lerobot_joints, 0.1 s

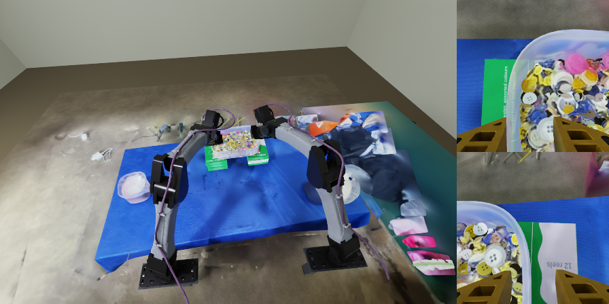R joints 22 133 117 -35 10 18, 567 -108 128, 64 8 -76, 4 -100 -7, 28. L joints -22 129 113 -38 -10 -22, 545 122 127, 59 -6 -80, 3 -100 9, 27. Camera -101 75 815, 63 -3 -78, -8 -100 -3
{"right_j1.pos": 22.1, "right_j2.pos": 132.8, "right_j3.pos": 116.8, "right_j4.pos": -34.5, "right_j5.pos": 9.8, "right_j6.pos": 18.0, "right_grip.pos": 30, "left_j1.pos": -21.8, "left_j2.pos": 129.1, "left_j3.pos": 112.8, "left_j4.pos": -38.1, "left_j5.pos": -9.6, "left_j6.pos": -21.8, "left_grip.pos": 29}

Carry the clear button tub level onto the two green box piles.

{"right_j1.pos": 22.6, "right_j2.pos": 132.4, "right_j3.pos": 117.9, "right_j4.pos": -37.3, "right_j5.pos": 10.2, "right_j6.pos": 17.0, "right_grip.pos": 30, "left_j1.pos": -22.0, "left_j2.pos": 129.1, "left_j3.pos": 113.6, "left_j4.pos": -39.7, "left_j5.pos": -12.8, "left_j6.pos": -22.2, "left_grip.pos": 30}
